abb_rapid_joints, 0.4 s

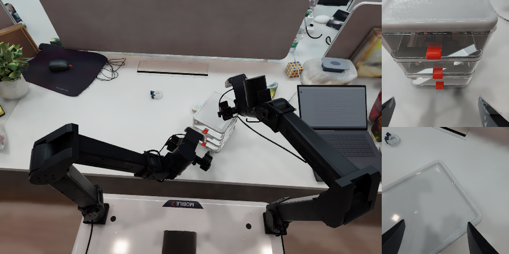R joints 25 76 65 -31 0 -1, 355 -145 205, 65 30 -70, 42 -91 0, 70. L joints -70 88 39 15 -35 -19, 233 -30 106, 75 -44 -49, -50 -86 1, 87. Camera -164 -14 828, 55 1 -83, 5 -100 2
T_ROB_R: MoveAbsJ [24.5,76.4,64.9,-31.4,0.0,-1.1], vmax, fine, tool0;
T_ROB_R: g_MoveTo 69.6;
T_ROB_L: MoveAbsJ [-69.7,88.5,39.3,15.1,-34.8,-19.1], vmax, fine, tool0;
T_ROB_L: g_MoveTo 87.2;

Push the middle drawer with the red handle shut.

T_ROB_R: MoveAbsJ [24.5,75.6,65.7,-30.0,-0.6,-1.3], vmax, fine, tool0;
T_ROB_R: g_MoveTo 70.3;
T_ROB_L: MoveAbsJ [-69.8,88.3,38.6,13.6,-35.0,-19.2], vmax, fine, tool0;
T_ROB_L: g_MoveTo 87.3;
